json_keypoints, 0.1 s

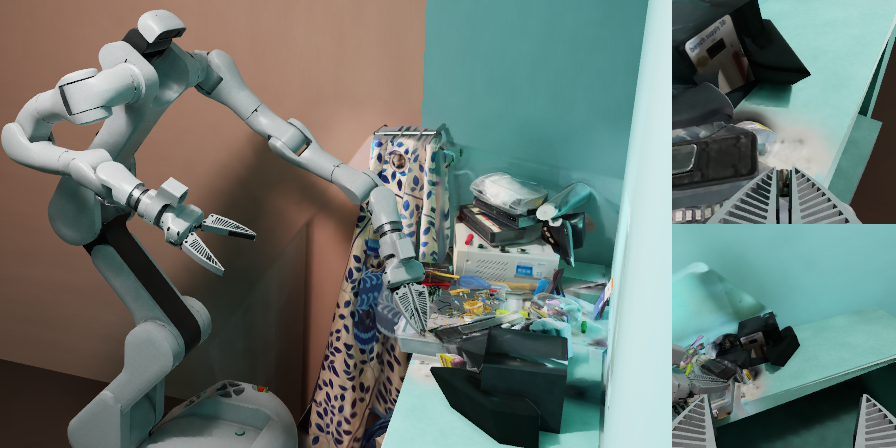R 344 -265 301, 92 1 -38, -10 -96 -28, 119. L 713 -48 78, 47 -53 -71, -82 -55 -14, 9. Camera 1074 -1599 916, -33 88 -34, 94 35 0
{"right": {"points": [233.1, -266.8, 346.7, 351.1, -199.3, 319.7, 336.6, -331.7, 281.3]}, "left": {"points": [655.8, 15.1, 163.4, 700.6, -56.0, 76.5, 724.4, -39.9, 80.4]}}

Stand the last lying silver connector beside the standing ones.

{"left": {"points": [657.0, 15.1, 182.2, 703.2, -54.7, 95.4, 724.7, -41.7, 100.1]}}
